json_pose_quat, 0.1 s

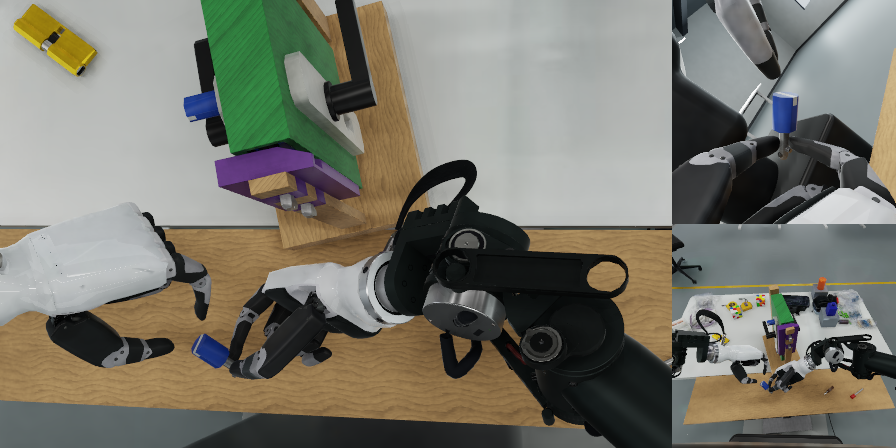R 229 66 174, -75 66 -1, 42 47 -78, 7, tips -4 122 201, -4 150 205, -13 120 143, -34 125 144, -52 130 146. L 259 94 219, -44 -42 -79, 76 -65 -8, 29, tips 11 110 206, 12 161 211, 20 119 144, 41 125 145, 59 131 146. Camera 317 -162 859, 6 22 -97, 12 -97 -21
{"right": {"position": [0.229, 0.066, 0.174], "rotation": [0.701, -0.512, -0.493, 0.061], "gripper": 0.007, "thumb": [-0.004, 0.122, 0.201], "index": [-0.004, 0.150, 0.205], "middle": [-0.013, 0.120, 0.143], "ring": [-0.034, 0.125, 0.144], "little": [-0.052, 0.130, 0.146]}, "left": {"position": [0.259, 0.094, 0.219], "rotation": [0.100, 0.854, 0.407, -0.308], "gripper": 0.029, "thumb": [0.011, 0.110, 0.206], "index": [0.012, 0.161, 0.211], "middle": [0.020, 0.119, 0.144], "ring": [0.041, 0.125, 0.145], "little": [0.059, 0.131, 0.146]}}

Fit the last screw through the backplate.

{"right": {"position": [0.230, 0.068, 0.177], "rotation": [0.702, -0.511, -0.493, 0.058], "gripper": 0.000, "thumb": [-0.004, 0.121, 0.202]}, "left": {"position": [0.255, 0.091, 0.215], "rotation": [0.097, 0.857, 0.404, -0.304], "gripper": 0.036, "index": [0.012, 0.160, 0.211]}}
